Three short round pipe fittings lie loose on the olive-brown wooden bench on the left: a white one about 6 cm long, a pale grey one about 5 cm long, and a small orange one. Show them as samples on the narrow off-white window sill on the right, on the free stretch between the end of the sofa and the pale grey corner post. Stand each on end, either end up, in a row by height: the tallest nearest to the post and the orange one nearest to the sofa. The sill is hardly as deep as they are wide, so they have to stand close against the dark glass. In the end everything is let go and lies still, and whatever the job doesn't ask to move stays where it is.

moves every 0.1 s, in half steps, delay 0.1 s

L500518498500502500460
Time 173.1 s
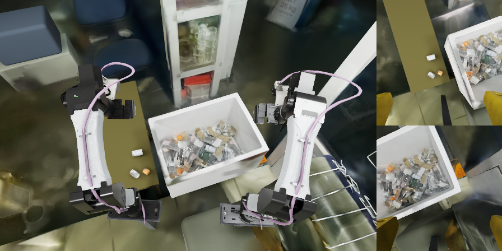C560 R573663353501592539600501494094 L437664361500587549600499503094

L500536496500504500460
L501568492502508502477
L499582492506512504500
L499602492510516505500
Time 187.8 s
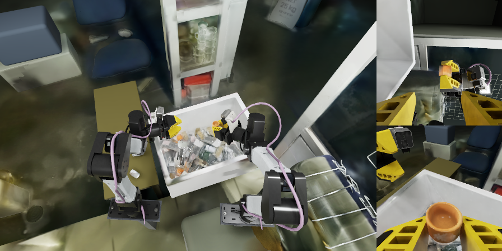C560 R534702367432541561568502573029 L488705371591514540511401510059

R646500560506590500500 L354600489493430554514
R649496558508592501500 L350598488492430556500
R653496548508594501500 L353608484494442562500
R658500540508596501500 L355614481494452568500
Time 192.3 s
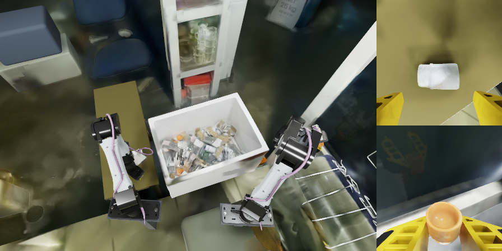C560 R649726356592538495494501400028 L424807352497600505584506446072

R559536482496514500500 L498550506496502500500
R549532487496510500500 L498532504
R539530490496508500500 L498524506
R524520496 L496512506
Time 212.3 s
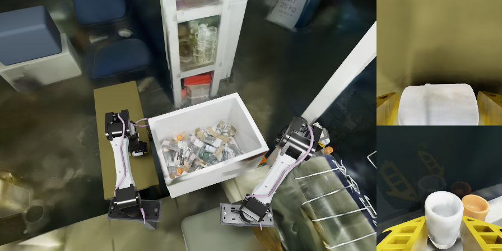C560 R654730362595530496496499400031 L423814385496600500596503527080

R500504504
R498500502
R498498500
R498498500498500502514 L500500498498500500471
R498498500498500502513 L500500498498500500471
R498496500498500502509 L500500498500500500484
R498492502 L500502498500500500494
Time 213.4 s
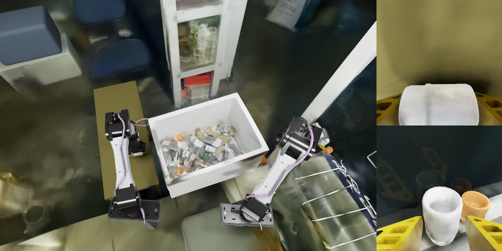C560 R654731362595532496497497400043 L423814385497600500596503527058

R463472512504492498500 L500422500508496499500
R447466511504488498500 L498382506512492495500
R419452515504478498500 L490340537531472484500
R401442518504472496500 L482318565548456473500
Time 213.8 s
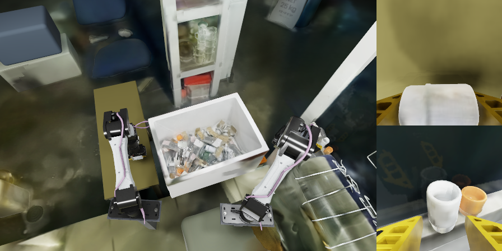C560 R648730363594533500502495400043 L425804378500600497596501529058

R384436535506456496500 L480320563552442463500
R374432552510442495500 L487336551553436457500
R372430564510430495513 L497348542551434451500
R371430568512424495513 L504352538551436449500
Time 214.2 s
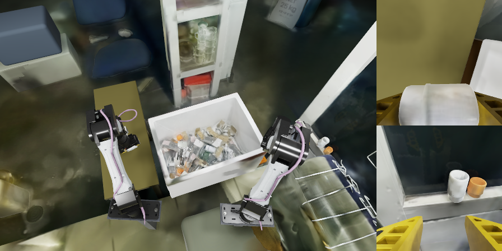C560 R628723367591534525528496404049 L421781381514597521580476555058

R371430570512420495508 L505344542554436447500
R369432570512418497500 L501336550556436447500
R364438561510416497500 L515322549558442444500
R360442553508416497500 L527314544560446440500
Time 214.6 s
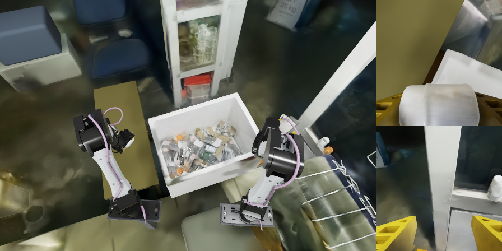C560 R608714376574532559563499422056 L422761382525585546550448570058

R355452539508416497500 L558312532558462436500
R352458528506414496500 L579312525556476436500
R351466514506414496500 L605324519554498439500
R349470504504414496500 L621336512552514443500
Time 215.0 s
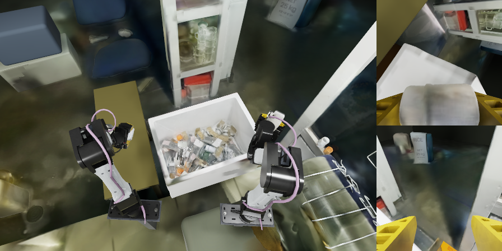C560 R589707379545530584588501453056 L431739382536564568517424562058

R348476492504412496500 L646354503547534449500
R347482486502412496500 L655366494545546455500
R345488476502410496500 L661378486545556461500
R344490468502410498500 L664386481544564467500
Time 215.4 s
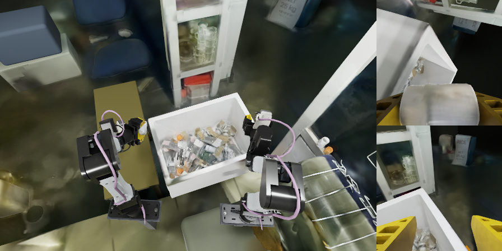C560 R569703378508527596600501491056 L455725381561542568507412548058

R344494458502410498500 L666394475544568471500
R345494452502410498500 L664398471544572473500
R345498444502410496500 L665406465544572473500
R346500436502410496500 L663414464540572473500
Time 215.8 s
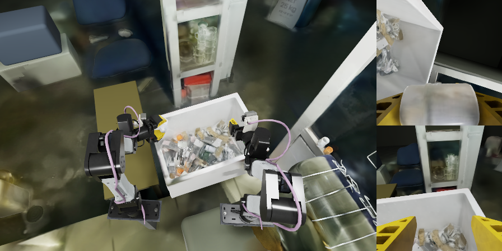C560 R549702373468526591595501533056 L482716376586524546508406533058

R358500433502416498500 L646412471540566475500
R370498433502422498500 L632408476542558475500
R393496443504434498500 L604416479539548479500
R411490450506444498500 L588428480533540482500
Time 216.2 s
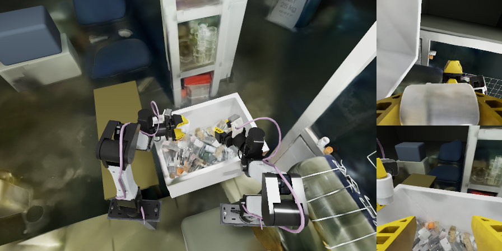C560 R531703365437527573576502565056 L505709372598510518506402520058

R434488464506458500500 L561440484527528486500
R450492473504468500500 L545448487523522487500
R467496482502480500500 L525458492519514491500
R479496489502486500500 L512464495516508493500
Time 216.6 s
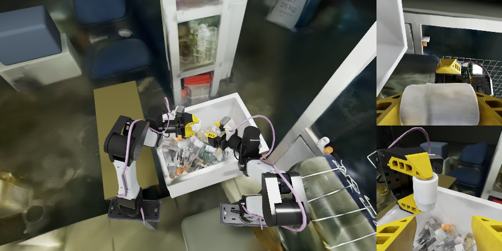C560 R524702361426526562564501576056 L513706370600505508503401514058

R485494491502490500500 L506466496516506493500
R488494493504492500500 L506468496516504493500
R488496493504494500500 L506470496514504495500
R490496493504494500500 L506472496514504495500
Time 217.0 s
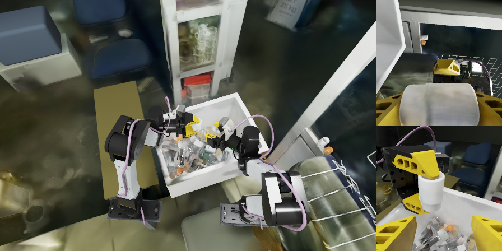C560 R524702361425526561563501578056 L513705370600503507503401513058

R492496495504494500500 L506474496512504495500
R494496498 L504478498510504497500
R496494498 L502484500508502499500
R498494500 L500490500
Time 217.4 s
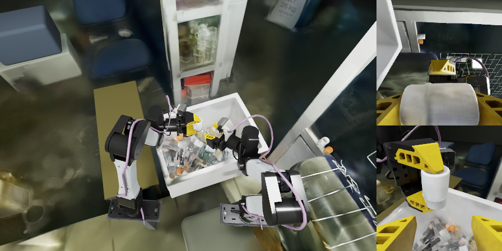C560 R523702360423526559561501579056 L514702370600502505501400508058

R500494500 L500494500
L500494500
L500496500
L500496500
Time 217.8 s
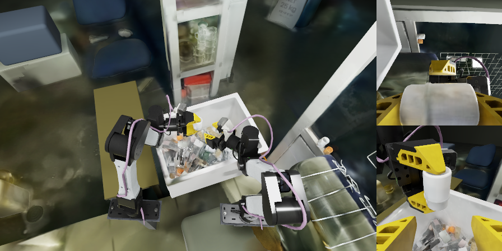C560 R522701360423525559561500579056 L514702370600502505501400508058

hold
hold
hold
hold
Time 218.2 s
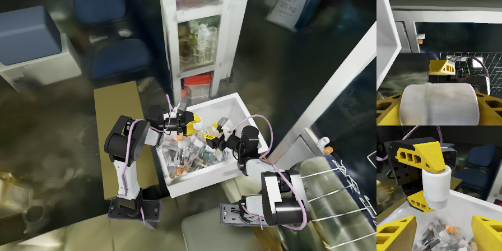C560 R522701360423525559561500579056 L514702370600502505501400507058

hold
R488496507500496500500
R473494514500492500500
R456492525498486500500
R448498533496484500500
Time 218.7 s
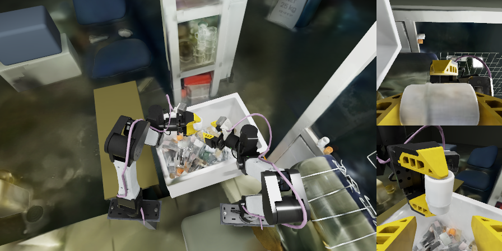C560 R519700362421524556557499582056 L514702370600502505501400507058

R452504531494488500500
R460508523494490500500
R473510516494494500500
R483510515494496500500
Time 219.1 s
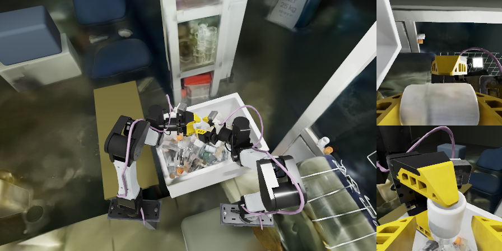C560 R512699365417525550551499586056 L514702370600502505501400507058

R491510511
R495510508
R498512504
R498514502
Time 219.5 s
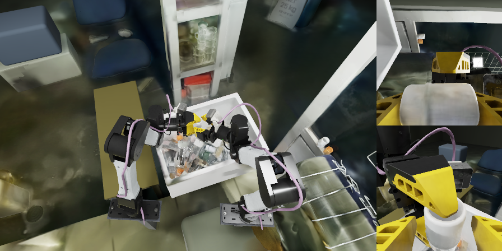C560 R511699367417525549551499586056 L514702370600502505501400507058

R498514502
R498514502
R498512502
R498506502
hold
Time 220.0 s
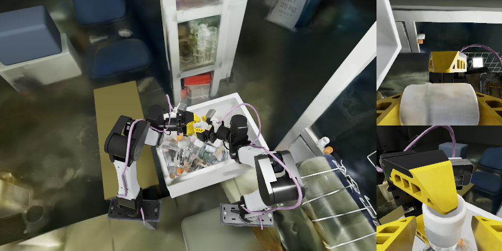C560 R511700367417526549551500586056 L514702370600502505501400507058

hold
hold
hold
hold
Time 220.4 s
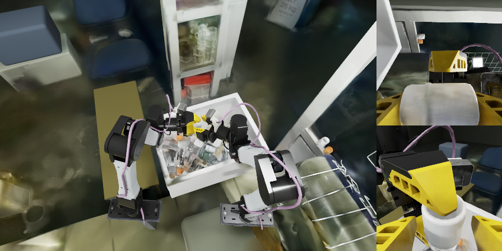C560 R511700367417526549551500586056 L514702370600502505501400507058

hold
hold
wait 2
R498500500502500500492
R496500502502500500492
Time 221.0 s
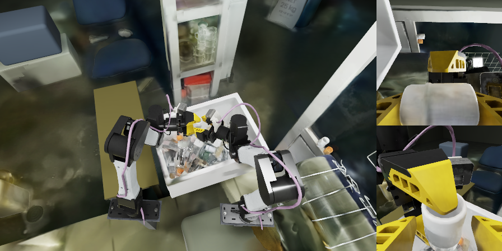C560 R511700367417526549551501586054 L514702370600502505501400507058

R498500502502500500475
R500496502502500500479
R502494502504502500489
R500494502504500500492
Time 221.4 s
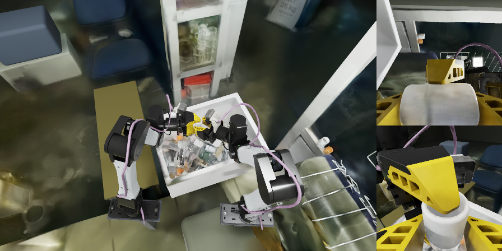C560 R511701367416527548550502586037 L514702370600502505501400507058

R500494502504500500492
R500494502502500500492
R500494502
R500494502
R500494502 L500500500500500500517
R502494502 L500500500500500500517
R502494502 L500500500498500500512
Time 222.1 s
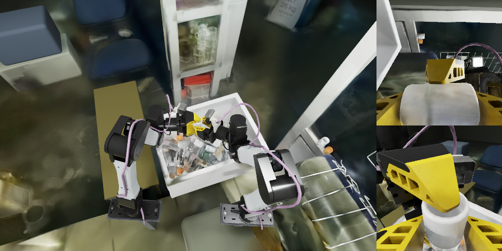C560 R511700367416526548550501586037 L514701370600502505501400507074

R500498500
hold
hold
R517500489502506500490 L490500499500496500500
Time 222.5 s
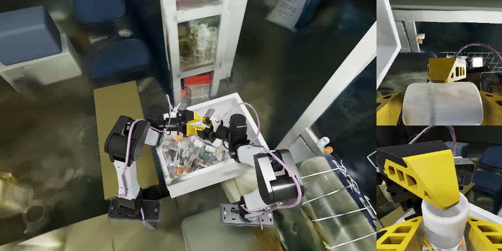C560 R511700367416526548550501586037 L514701370600502505501400507074

R533500480502510500490 L480500499498494500500
R570502476504524500490 L460500499498488500500
R599504480504536500490 L442502496496482500500
R628508508502552500490 L428504499494478502500
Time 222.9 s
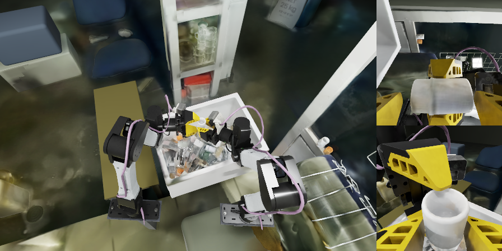C560 R518700364421525556557500582037 L510701369600501508501400508074

R644508535502562500490 L428504499494476502500
R653510554500570500490 L440504498494480502500
R659514558500576500490 L448510497494484502500
R659518554500578502490 L462512496492488501500
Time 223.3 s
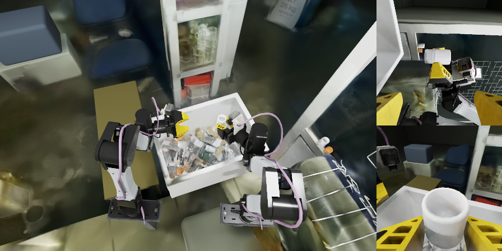C560 R541699371444524579581498558037 L500700370598501519500400508074

R665524553498580502490 L470514496492490501500
R672526541498584504490 L482512495494494502500
R676522533502588502490 L488512495494496502500
R679518522504590500490 L490514495494498502500
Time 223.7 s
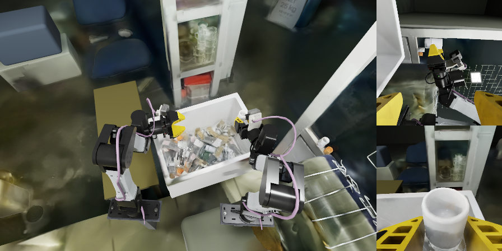C560 R564704379478527594597500522037 L498699370598502522500400509074

R681516514506592498490 L490514495494498502500
R684514502508594499490 L490514495494498502500
R683510494510596497490 L492514495494496502500
R682512482512596497490 L494512496
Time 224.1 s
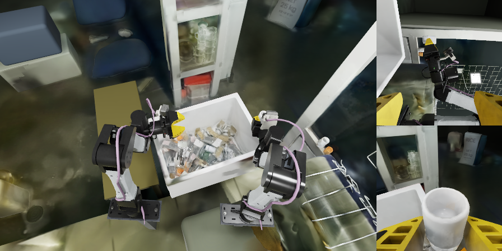C560 R588711381519529594598499480037 L497700370597502523500401510074

R680514472512596497490 L496506498
R679516459512598495490
R676518449510598495490
R658516444510592495490
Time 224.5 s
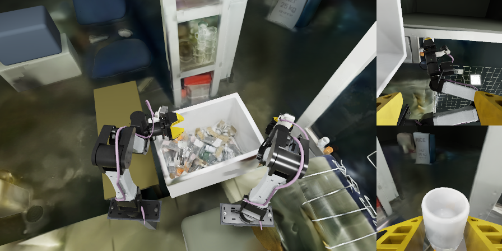C560 R613717380558528576580497440037 L497701369597503523500401512074

R644518441510586497490
R618516444508572497490
R598518446506562496490
R571516453504548498490
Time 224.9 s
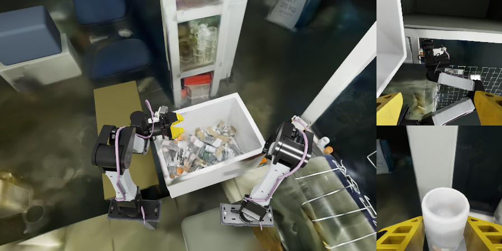C560 R632719376582525552554498416037 L497701369597503524500401512074

R551516459504538498490
R530512468502526500490
R518512475502518500490
R511512479500512500490
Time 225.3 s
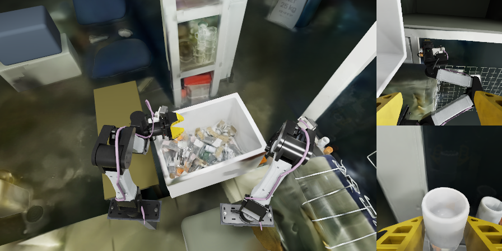C560 R637720374588523542544499410037 L497701369597503524500401512074

R509512481500510500490
R509512483500508500490
R509512483500508500490
R507510486500508500490
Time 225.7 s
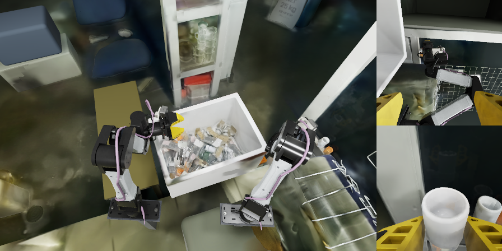C560 R638721372589523540542498409037 L497701369597503524500401512074

R505504490
R500500496
hold
hold
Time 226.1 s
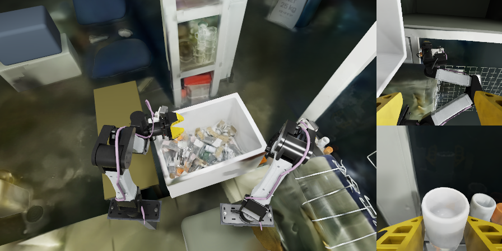C560 R639721371590523538539499408037 L497701369597503524500401512074

hold
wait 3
R514512505
R528522508498504502490
R545534515498506502490
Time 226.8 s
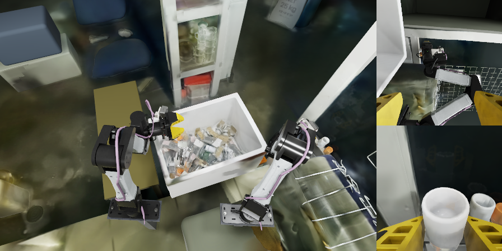C560 R640723371590523537538498408037 L497701369597503524500401512074

R555538520500506502490
R549536517500506502490
R539534513
R523524512498502502490
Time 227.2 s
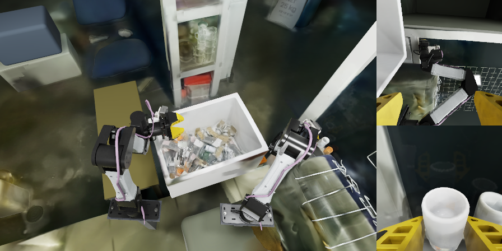C560 R648729374591524533534498406037 L497701369597503524500401512074

R515516511
R509508509
R506504504
R506504502
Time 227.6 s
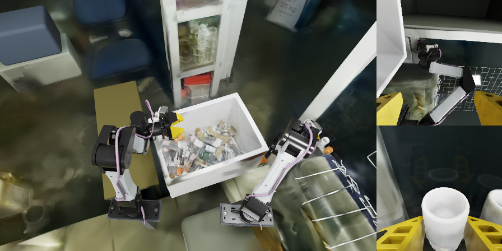C560 R649730375592524532534498406037 L497701369597503524500401512074

R504504502
R504504502
R504504502
R504504502
R502506502
R500506502
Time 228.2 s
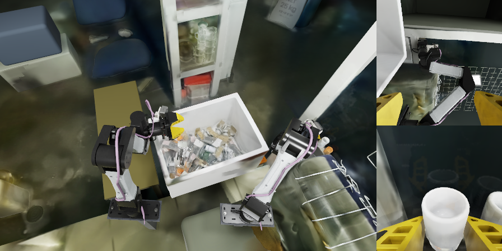C560 R650730375592524532533498406037 L497701369597503524500401512074

R500506502
R500504500
hold
R498504500
R498504498
hold
R498504500
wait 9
R500504498498500500514
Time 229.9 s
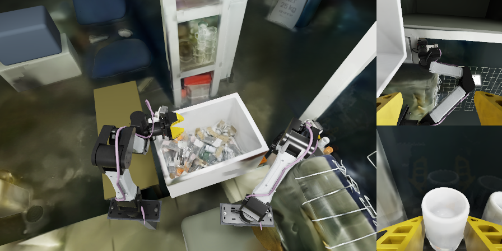C560 R650730375592524532534498406037 L497701369597503524500401512074

R500504498498500500513
R500502500500500500510
R500492500
R502486502
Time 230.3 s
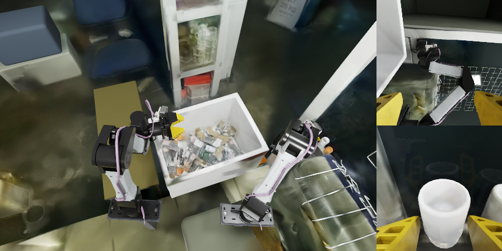C560 R650733375591527532534497406049 L497701369597503524500401512074

R502486502
R490482505504498496500
R477478509504496498500
R464472500502494498500
R450460495502490498500
R437440490506488496500
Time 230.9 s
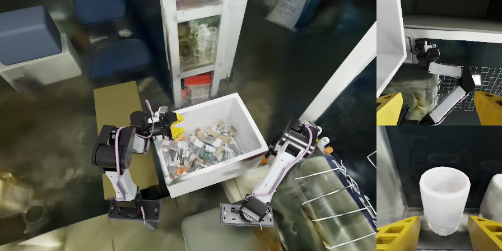C560 R645735373590530533536494407049 L497701369597503524500401512074

R433424488508488495500
R439424490510488495500
R447432491510490495500
R462444494508494495500
